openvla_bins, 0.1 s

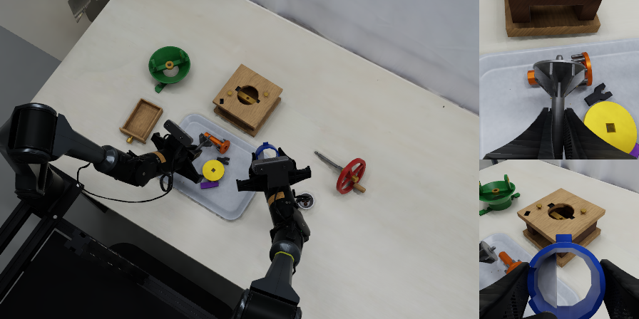R 64 -7 1202, -17 -68 71, 98 -18 6, 54. L -112 -20 1319, 53 -20 83, 70 65 -29, 10. Camera 1307, 0 -31 -95

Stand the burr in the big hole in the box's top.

128 128 128 128 128 128 106 128 128 128 128 128 128 0
